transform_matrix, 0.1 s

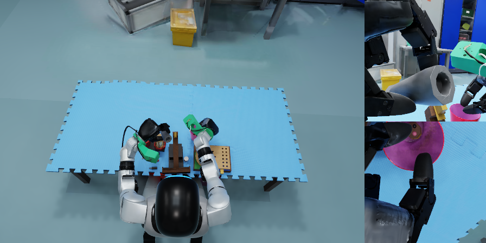R 444 -93 98, 22 45 -87, 90 -43 1, 24, tips 6 70 125, 3 104 119, -42 46 51. L 353 63 196, 24 -59 -77, -41 66 -63, 32, tips -6 -69 129, -7 -108 124, -46 -48 60. Camera -132 -2 1105, 52 -1 -85, 1 -100 2
right matrix: 0.369 0.902 0.223 0.444 0.784 -0.431 0.447 -0.093 0.500 0.009 -0.866 0.098; gripper: 0.024; thumb: 0.006 0.070 0.125; index: 0.003 0.104 0.119; middle: -0.042 0.046 0.051
left matrix: -0.879 -0.413 0.236 0.353 -0.467 0.655 -0.594 0.063 0.091 -0.632 -0.769 0.196; gripper: 0.032; thumb: -0.006 -0.069 0.129; index: -0.007 -0.108 0.124; middle: -0.046 -0.048 0.060

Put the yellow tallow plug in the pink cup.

right matrix: 0.360 0.906 0.224 0.443 0.787 -0.424 0.447 -0.099 0.500 0.016 -0.866 0.121; gripper: 0.031; thumb: 0.007 0.071 0.125; index: 0.003 0.103 0.118
left matrix: -0.797 -0.549 0.254 0.362 -0.559 0.508 -0.656 0.082 0.231 -0.664 -0.711 0.194; gripper: 0.000; thumb: -0.006 -0.068 0.129
